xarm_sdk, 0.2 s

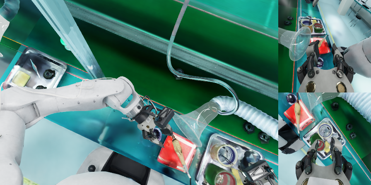R 274 -367 185, 38 41 -83, 79 -61 5, 40. L 256 -68 184, -33 -90 -29, -93 25 27, 39. Camera 231 25 907, 20 9 -98, 40 -92 0
right.set_servo_cartesian([274.0, -367.4, 185.3, 176.4, -33.9, 54.0])
right.set_gripper_position(280)
left.set_servo_cartesian([255.9, -68.4, 183.7, 137.8, -66.7, -65.3])
left.set_gripper_position(274)

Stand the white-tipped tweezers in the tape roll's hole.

right.set_servo_cartesian([271.8, -370.4, 198.0, 176.2, -34.1, 54.1])
right.set_gripper_position(281)
left.set_servo_cartesian([255.8, -68.4, 183.7, 137.8, -66.7, -65.3])
left.set_gripper_position(282)
